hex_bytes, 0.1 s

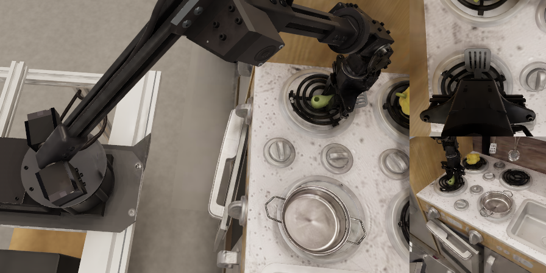R 216 535 295, 1 100 1, 0 1 -100, 18. Camera 567, 0 92 39, 100 0 0

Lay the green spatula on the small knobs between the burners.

8028307A17EC7D673CFFF
